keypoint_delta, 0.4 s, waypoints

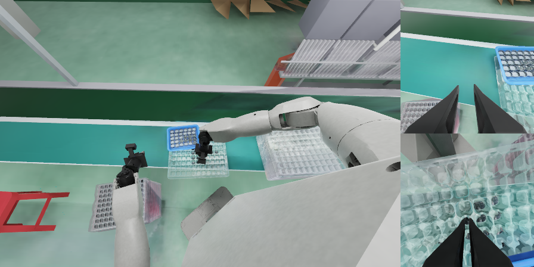R 10 873 265, -5 94 -33, -99 -1 13, 8. L -337 757 253, -10 65 76, 99 0 13, 29. Base. Head -38 63. Camera 900, -1 89 45, 100 1 0

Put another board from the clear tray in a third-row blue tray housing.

R501498502492499500508500498 L500500500504500500495500499 B500500500 E500500
